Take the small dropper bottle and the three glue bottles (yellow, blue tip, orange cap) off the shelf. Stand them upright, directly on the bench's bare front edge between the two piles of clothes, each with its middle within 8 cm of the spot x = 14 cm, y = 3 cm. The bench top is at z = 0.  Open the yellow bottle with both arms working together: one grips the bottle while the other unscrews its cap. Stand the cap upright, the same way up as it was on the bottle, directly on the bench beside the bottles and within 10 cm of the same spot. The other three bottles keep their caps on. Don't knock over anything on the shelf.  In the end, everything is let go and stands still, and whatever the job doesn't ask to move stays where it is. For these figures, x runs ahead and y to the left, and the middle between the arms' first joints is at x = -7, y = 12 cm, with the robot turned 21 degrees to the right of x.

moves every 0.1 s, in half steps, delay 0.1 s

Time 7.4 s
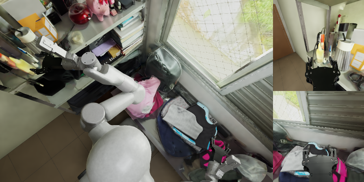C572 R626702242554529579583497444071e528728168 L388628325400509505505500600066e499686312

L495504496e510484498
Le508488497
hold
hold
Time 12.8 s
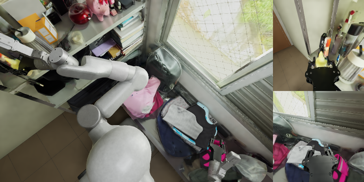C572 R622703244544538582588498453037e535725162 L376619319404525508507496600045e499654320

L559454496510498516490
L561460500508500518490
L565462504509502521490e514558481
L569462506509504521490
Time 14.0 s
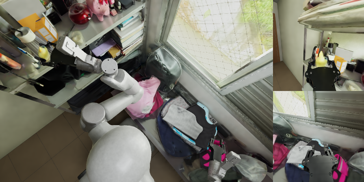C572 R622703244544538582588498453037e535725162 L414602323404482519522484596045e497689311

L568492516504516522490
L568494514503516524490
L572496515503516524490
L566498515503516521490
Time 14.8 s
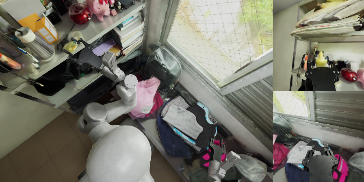C572 R622703244544538582588498453037e535725162 L441600329421452538548490587045e488710299

L569508515503520521490
L563510515501518520490
L563514515499518520490
L568516516500520521490
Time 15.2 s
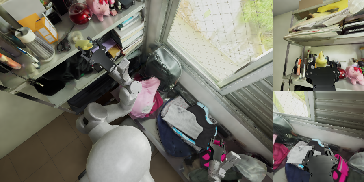C572 R622703244544538582588498453037e535725162 L454602333434442547560496580045e482717293

L562516514500518518490
L562518514501518517490
L566522515501522517490e454522489
L561522515498520517490e451520495
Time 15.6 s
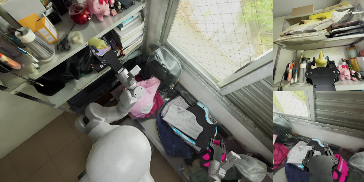C572 R622703244544538582588498453037e536725162 L469606337451433556572505569045e473723288

R489504506495490503500 L559524514498520517490
R478506513488480505500 L563528515500522516490
R478506513485480505500e551468457 L559528514500520516490
R477506512485480505500 L559532514500522516490e450512497
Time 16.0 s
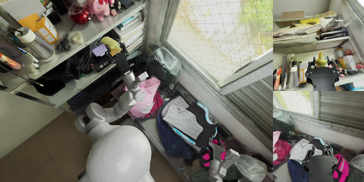C572 R619704246534544583593498463037e541722158 L481611340467429562580514558045e465726286

R477510512482478506500 L562538514497524516490e445510500
R480508511485480505500 L557534510498522514490
R480506511483480504500 L555536510497522513490
R475508513483478504500e554448465 L556542512497524513490
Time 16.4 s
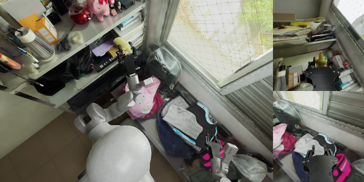C572 R614706249522553582597498475037e550715152 L491618342483428567586522546045e457728285

R478506510485478503500e551444465 L553542509497524513490e452504498
R482510506482480500500 L550544506495522512490e450502499
R478508510483478501500 L553546503495524512490
R481506510486480501500 L547546504494524510490
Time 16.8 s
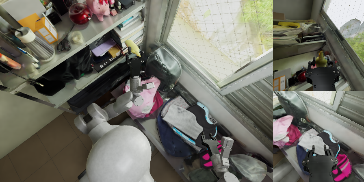C572 R608708251506564577600499493037e561704146 L503627344503430571591531527045e447729283

R481506510484478500500e547432480 L546550502492524512490
R477506512484474500500e552422479 L548554502491526511490
R488506505484480497500 L540546500493522508490
R483506507484480497500 L538548496492520509490
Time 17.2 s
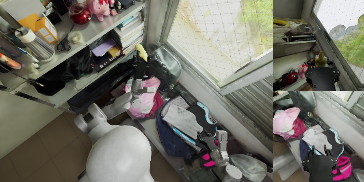C572 R603710254495571570600499508037e569694144 L512636345518434573592537511045e440729280

R478506510484476497500 L542558494489524509490
R484502510488480495500e534444506 L536552495491522508490
R485500511490480496500e533446508 L536552492491522508490
R485506505487476494500 L539558489489524509490
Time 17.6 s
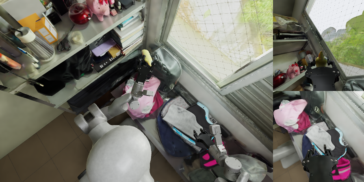C572 R598713255484579560597500525037e576685147 L520647343535441573590542491045e433728276

R484500510490478494500 L536554489489520509490
R481502513491478495500 L533554486488520508490
R477506514490474496500e528472529 L537560479485524508490
R478506513490478496500e525468527 L534556479488522508490
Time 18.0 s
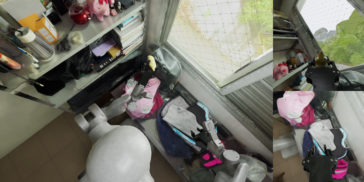C572 R594715257478583551592500540037e581680151 L527657341548448571586545476045e427727274

R487500509491478492500 L531556477488520508490
R482504511491476492500 L532560475485522508490
R477506512493476496500 L532558475485522508490
R479506509494476495500 L529558472486520507490
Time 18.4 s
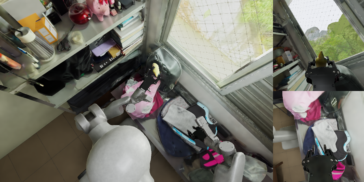C572 R588717258473588539583500556037e585674157 L534670336562460567577546456045e422725272

R482506508494476492500 L529562470485520508490e480492480
R479508509492476493500 L527562468485520508490
R481506510492476493500 L525560468483520507490
R482508508494474492500 L526562464483520507490
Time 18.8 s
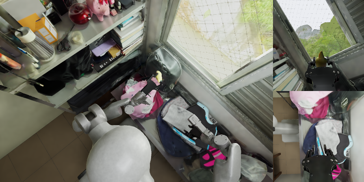C572 R585720259472591531573500568037e588668161 L539680331572468562569545443045e418724270

R482508508495474493500 L524562463485520508490
R481510507495474493500 L523562461485518508490
R479512506495474493500 L521562460485518508490
R478512507495474493500 L521562457485518508490
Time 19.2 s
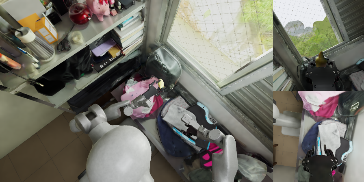C572 R580723260471594521558500582037e591663167 L544694322582480554557540428045e414722268

R481512507495476493500 L518562458485518508490
R482512506495476493500 L517562456483516507490
R482512506495476493500 L514562456485516508490e492494485
R488508505498484496500 L509542468489512506490
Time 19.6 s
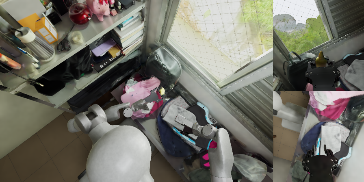C572 R577726261473595514545500589037e592659171 L547705315588489546547536419045e412721267

R486508504498482496500 L508540470488510505490
R483514501498478493500e503470524 L510550461486512507490
R478516504498474493500e504466530 L511560454485514508490
R482512506498474493500 L507560453485512508490
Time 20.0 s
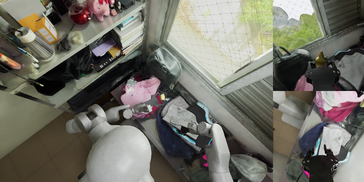C572 R574729261474596509532500595037e592656175 L549715308592497539538530413045e411720266

R480514504498474493500 L505560451486512507490
R479518503498474493500 L505560449486512507490
R476518503498472493500e499470531 L502560452485512508490
R475518502498472493500e497462534 L498558451485512508490
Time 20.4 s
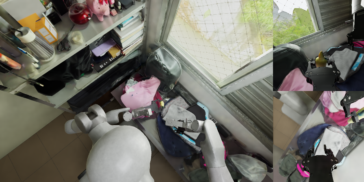C572 R569733262478598503512500599037e593653181 L550728298595507530528522407045e409719264

R482514503499474492500 L498558451487510509490
R482514503500474494500 L495560451487510509490
R479516503500474494500 L492560454488510508490
R477518502500474494500e494468534 L492560454488510508490
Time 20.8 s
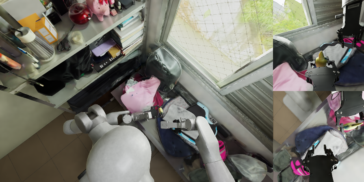C572 R566735262484599499494500600037e592648187 L549740289596515523521515403045e408718263

R482514500500482497500e492460528 L493542468492506506490e499498486
R490508502500482494500 L489542470492506506490e496496486
R485512503501476493500 L488552465491506508490
R477518502500474494500 L485562463489508509490
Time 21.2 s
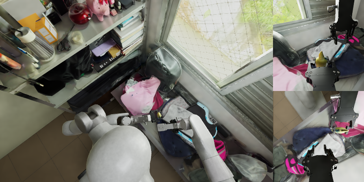C572 R563739263488599498479500598037e591644192 L547750282596522518516510402045e407717261

R476520500501472496500e490476533 L485562463489508509490
R475524502501470496500e490474536 L481564467489506509490
R482516500501474493500 L482556471492506506490
R477518502502472494500 L484554476493506508490
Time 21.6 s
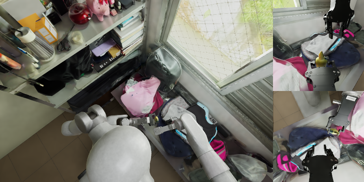C572 R559743263492600497461500592037e590641198 L544762276595528512511504401045e407717261

R476522500502470494500 L486554480493506508490
R477520499500476497500e491490529 L489540485496504505490
R477518499500476497500e489488528 L491532492497504503490
R483516501501476496500 L494528495497504503490
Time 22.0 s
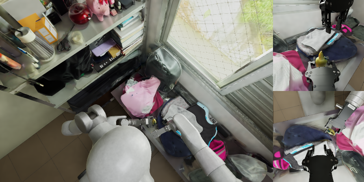C572 R555746263496600497445500583037e589641202 L541771273594532508508501400045e407717261

R482516500503478497500 L494528498
R486512498501484498500 L497520497499502502490
R484512497500486500500 L500514497
R486512498501486498500 L503508500
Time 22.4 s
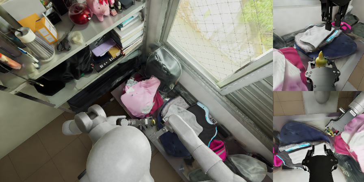C572 R553749264498600499435500576037e588640205 L540776273594534506507500400045e408718262

R486512498501486498500 L501508498
R486512498501486498500 L503508497
R487512497500488500500 L503508497
R487510497500488500500 L503506497
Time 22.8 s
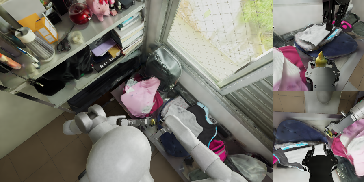C572 R551751264500600500428500569037e587641207 L540778273594534506507501400045e408718262

R491508498500492500500 L503506497
R494504498 L501504496
R496502499 L500504497
R496502499 L500504497
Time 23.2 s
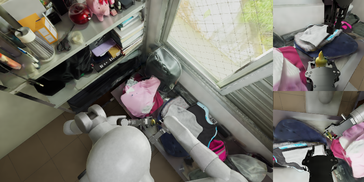C572 R550752264500600500426500567037e587642209 L541778273594533506506500400045e409718262

L500504497
L500504497
L500504497
L500504497
L497504497
L498504499
L498504499
R481514516 L498504499
R463530531500502500500 L497504497
R451538535500502500500 L497504497
R450540533500502500500 L498504499
